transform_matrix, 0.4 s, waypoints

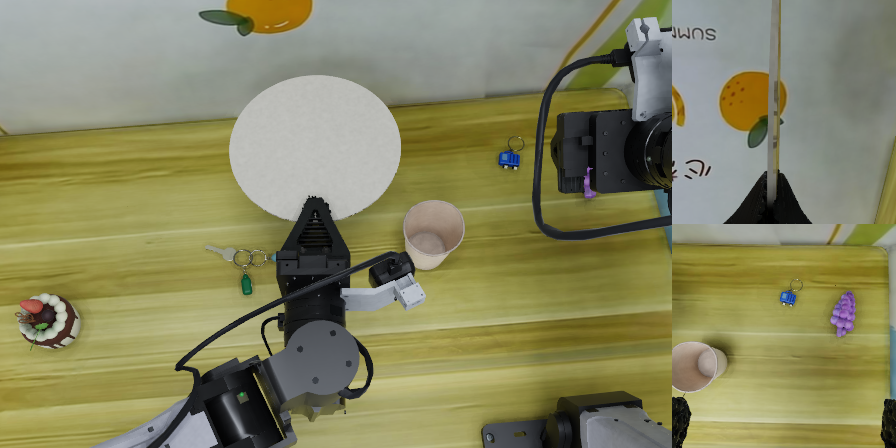R 257 -225 298, 51 1 -86, 0 -100 -1, 94. L 241 52 236, 100 -8 -6, -6 -1 -100, 3. Camera -10 52 834, 36 -3 -93, -8 -100 0
right matrix: 0.860 0.002 0.510 0.257 -0.002 -1.000 0.008 -0.225 0.510 -0.008 -0.860 0.298; gripper: 0.094
left matrix: -0.075 -0.061 0.995 0.241 -0.997 -0.011 -0.076 0.052 0.016 -0.998 -0.060 0.236; gripper: 0.003

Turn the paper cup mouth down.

right matrix: 0.835 -0.065 0.546 0.246 -0.056 -0.998 -0.032 -0.192 0.547 -0.004 -0.837 0.268
left matrix: -0.121 -0.069 0.990 0.257 -0.993 0.022 -0.120 0.088 -0.014 -0.997 -0.071 0.269; gripper: 0.000
